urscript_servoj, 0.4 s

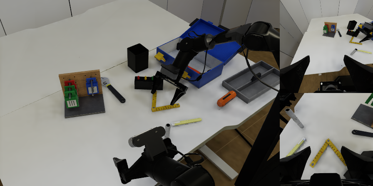R joints 23 131 -92 50 58 -108, 365 11 56, -15 65 -75, 97 23 0, 90. L joints 0 -1 -28 1 65 3, 102 313 228, 85 2 -53, -1 -100 -7, 100. Camera -230 524 803, 61 -41 -68, -56 -83 0
servoj([0.3994, 2.2932, -1.6045, 0.8734, 1.0106, -1.8886]) # right
rq_move(25) # right
servoj([-0.0035, -0.0258, -0.4844, 0.0261, 1.1260, 0.0583]) # left
rq_move(0) # left

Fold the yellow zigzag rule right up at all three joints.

servoj([0.4063, 2.3203, -1.6455, 0.8665, 1.0278, -1.8833]) # right
